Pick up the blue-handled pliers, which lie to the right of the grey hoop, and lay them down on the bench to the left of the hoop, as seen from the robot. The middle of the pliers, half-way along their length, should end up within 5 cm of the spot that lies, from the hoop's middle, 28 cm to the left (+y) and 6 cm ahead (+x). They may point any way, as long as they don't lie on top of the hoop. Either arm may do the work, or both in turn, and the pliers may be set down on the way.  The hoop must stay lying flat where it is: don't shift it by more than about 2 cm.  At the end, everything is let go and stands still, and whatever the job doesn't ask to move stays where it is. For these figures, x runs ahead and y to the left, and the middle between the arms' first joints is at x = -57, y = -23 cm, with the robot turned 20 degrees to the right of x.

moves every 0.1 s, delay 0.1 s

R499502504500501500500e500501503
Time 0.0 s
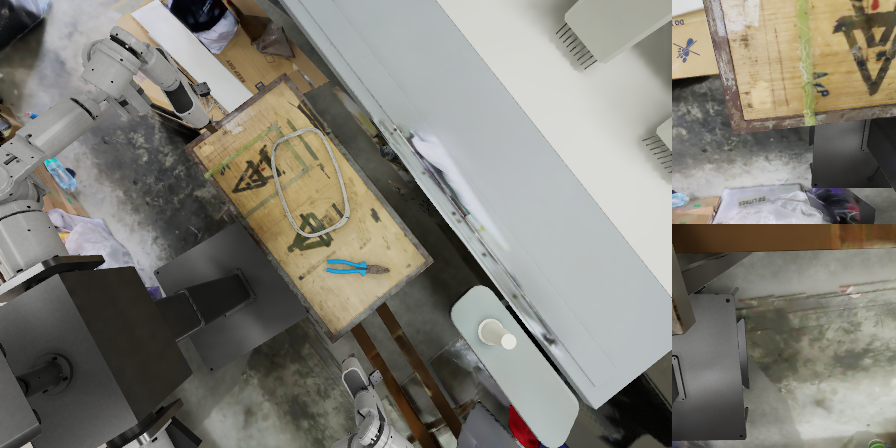C587 R522763151502600501550499413094e499724104 L417722333502600500551500414094e371689348

R498504517501504500500e499501513
R496509532500508501500e498502526
R492513545499511500500e495502537
R488514555499513498500e492502545
R486514561498514496500e489499552
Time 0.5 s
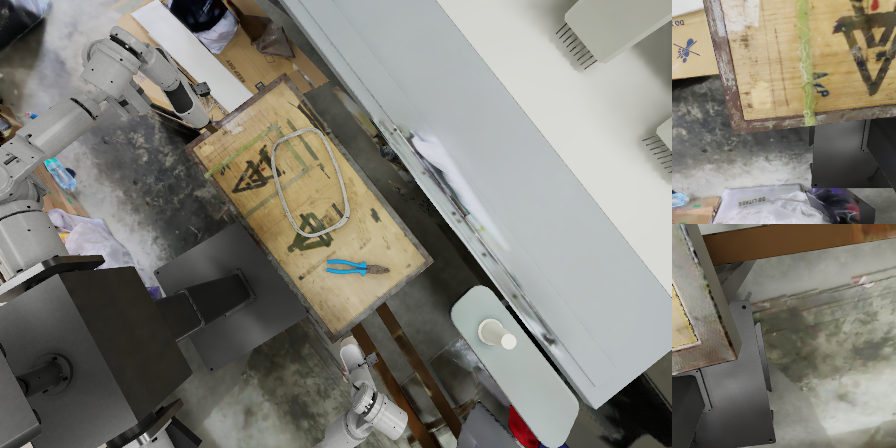C587 R519769165502600497537497407094e497725115 L417722334502600500551500414094e371689348

R484512565497514492500e485495557
R482508568497513488500e481491559
R483502568499512485500e478488559
R485495565501511482500e475485555
R486488562503509479500e473482551
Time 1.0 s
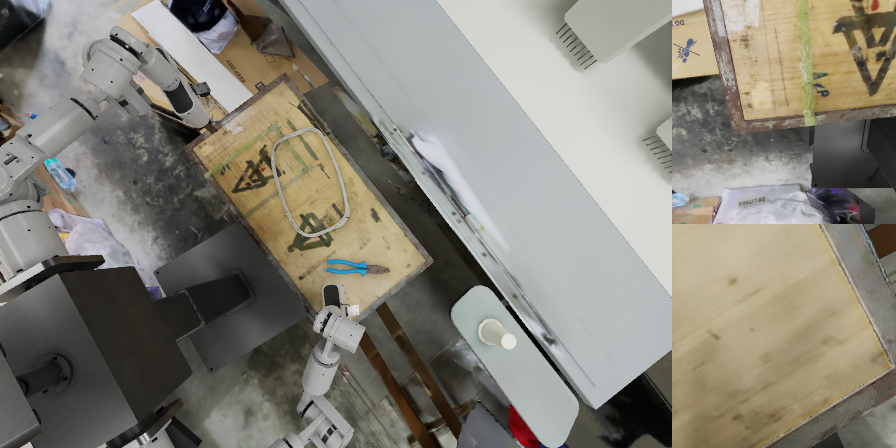C587 R510774198522597489508487401094e488722144 L417722334502600500551500414094e371689348

R487483558505507479500e472481545
R489478552507505480500e474482538
R492478543507503482500e477483530
R493481533506501487500e482487522
R495488520504501493500e489492513
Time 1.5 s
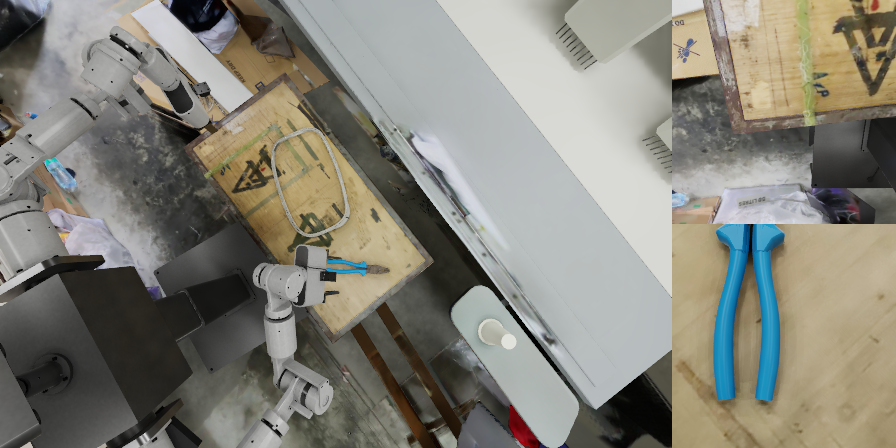C587 R505765224555583494493497400094e475714164 L417722334502600500551500414094e371689348

R498495508e496495506
R499498503
R500499502
R500499502
R500499502
hold
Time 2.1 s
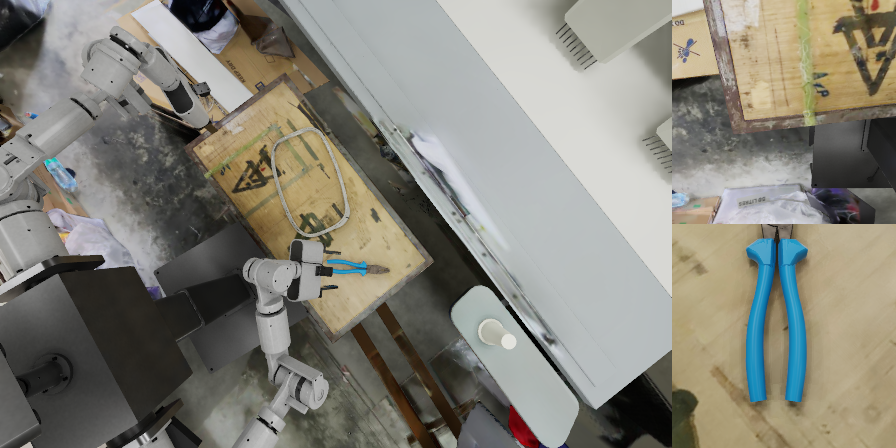C587 R505763227559581495492500400094e473712167 L417722334502600500551500414094e371689348

hold
hold
R502504501500500500477
R505509501500500500477
R505510501500500500487
R504510501
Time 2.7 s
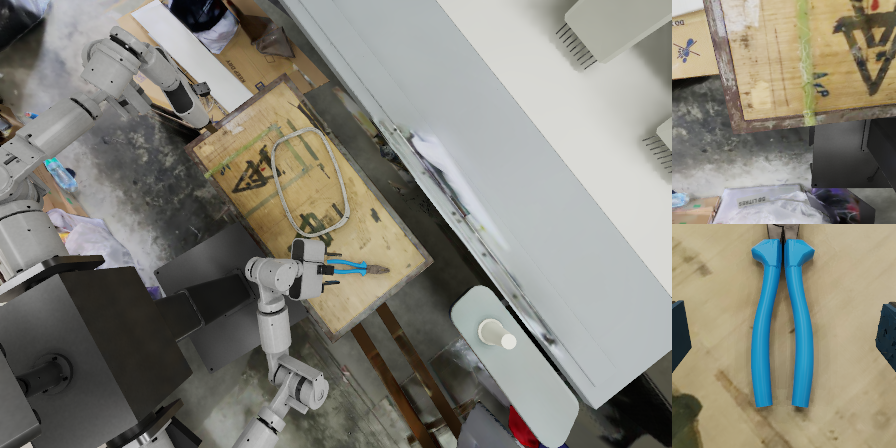C587 R506765228559581496492500400074e473712167 L417722334502600500551500414094e371689348

R504510501
R504510501
R504510500
R504510500
R503510500e501498500
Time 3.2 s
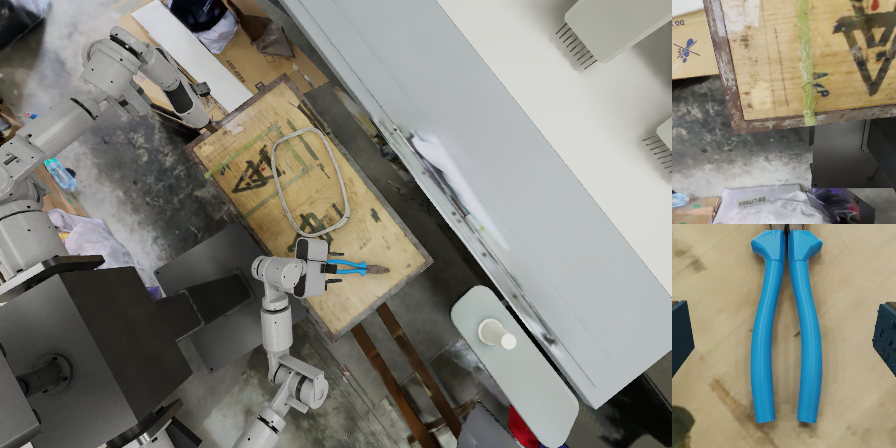C587 R508770228558581496492500400072e472714166 L417722334502600500551500414094e371689348

R502510501e501498501
R501511501
R501511500
R501511500
R500511500
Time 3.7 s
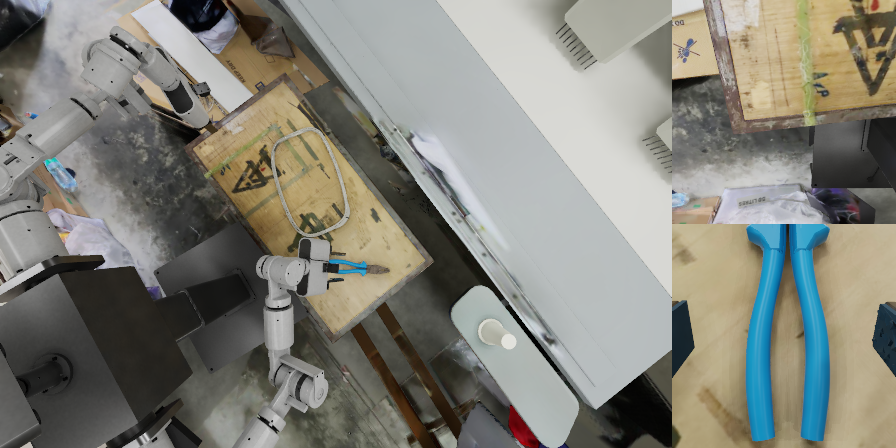C587 R509776228558581495492500400072e472715165 L417722334502600500551500414094e371689348

R500511500
R500510500
R500510500
R500511500
R500510500
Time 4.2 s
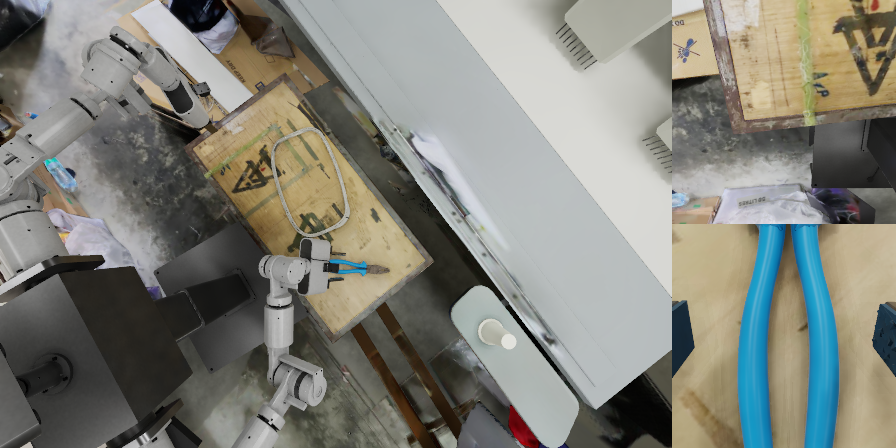C587 R510782228558581495492500400072e471717165 L417722334502600500551500414094e371689348

R499508500
R499506500
R500505500
R500504500
R500503500
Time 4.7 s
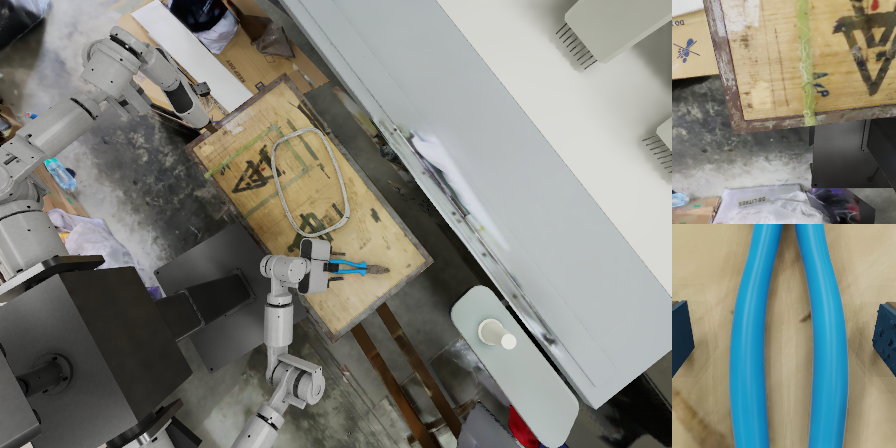C587 R509785228558581495492500400072e470718165 L417722334502600500551500414094e371689348

R500502500500500500460
R500500500500500500460
R500500500500500500460
R500500501500500500460
R500500500500500500460
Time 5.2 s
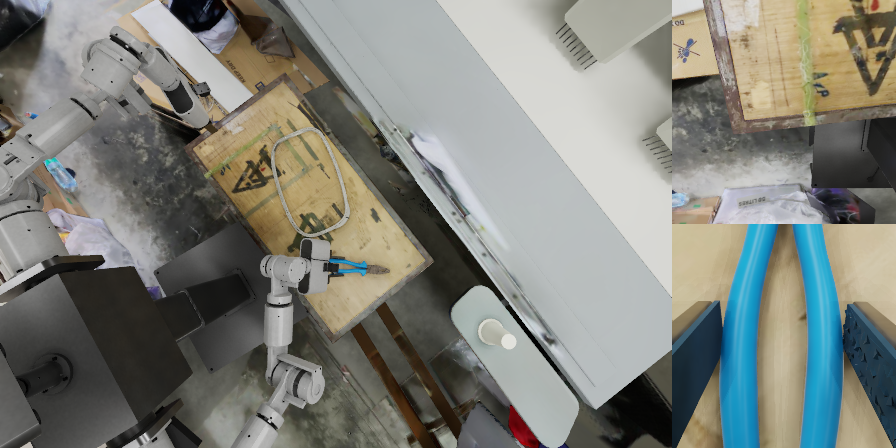C587 R509786228558581495492500400047e470719165 L417722334502600500551500414094e371689348

R500500500500500500460
hold
R500494500
R500489500
R501488500
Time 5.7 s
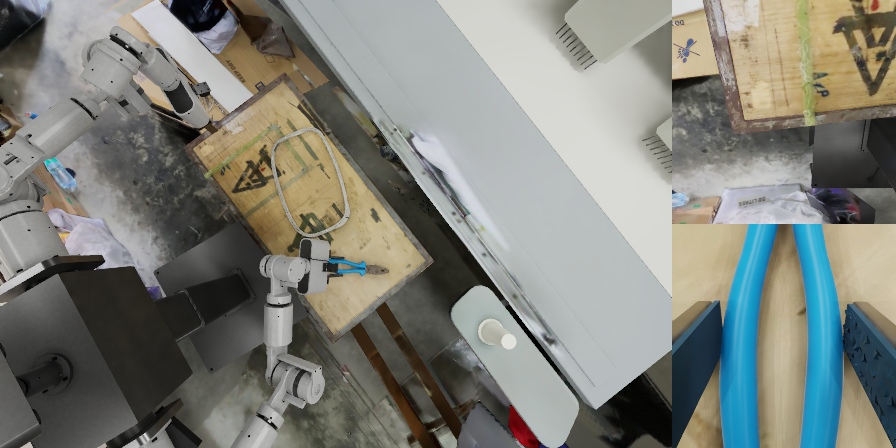C587 R509785228558581495492500400047e470718165 L417722334502600500551500414094e371689348

R501488500
R500488500
R500488500
R500488500
R501488500
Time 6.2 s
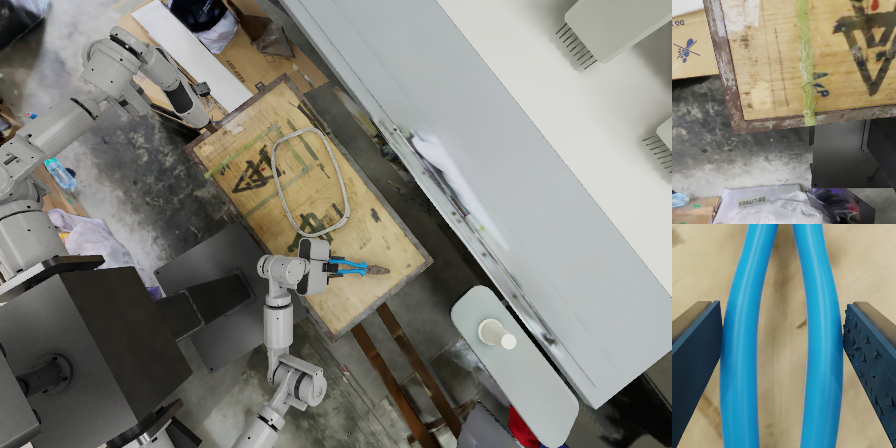C587 R509779228558581495492500400047e471716165 L417722334502600500551500414094e371689348

R501493500
R500498500
hold
Re502495501
R498499505500497500490e500499501
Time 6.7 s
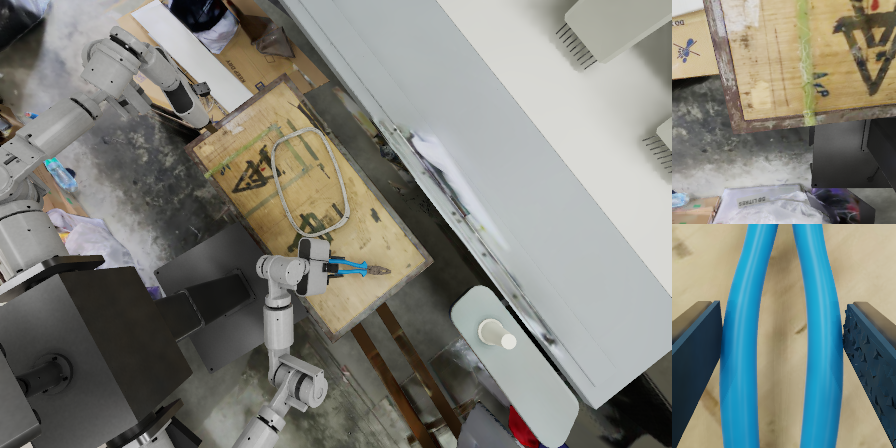C587 R509776228558581495492500400047e472715166 L417722334502600500551500414094e371689348

R494498518500489501490e500500500
R485499533501479502490e504496499
R474497545501469502490e508494498
R464496550500463501490e509493497
R453495549501460501490e510492497
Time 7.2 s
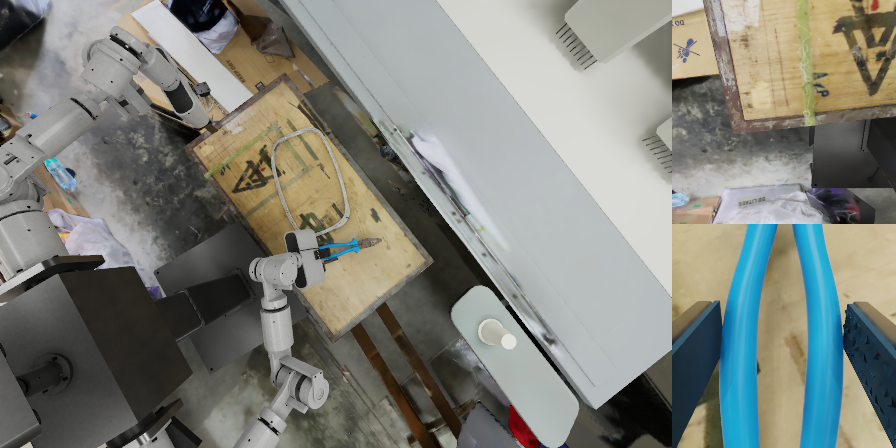C587 R502776242555583513523500403047e474714165 L417722334502600500551500414094e371689348

R445495544501459500490e511491496
R441497535500460499490e510490497
R441498525500463499490e510491497
R447499516501469499490e509492497
R459500508501477500490e507494497
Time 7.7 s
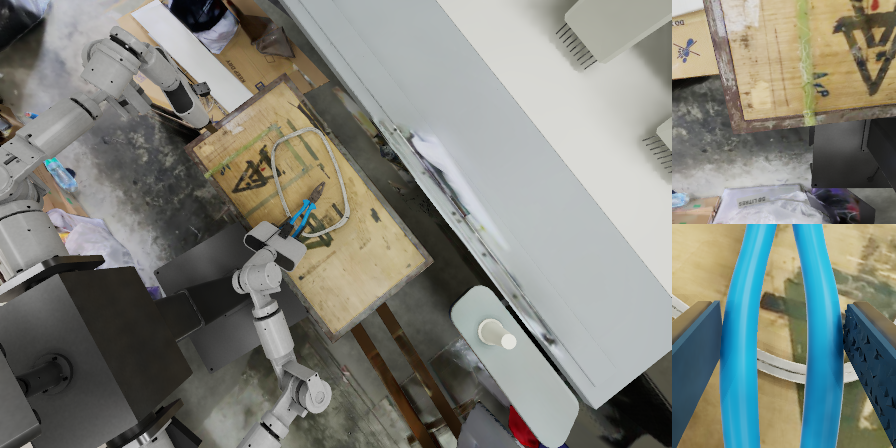C587 R473773263530582548585500447047e479709164 L417722334502600500551500414094e371689348

R476500502500487500490e504496499
R492501499500496500490e501498500
R498501499
hold
hold
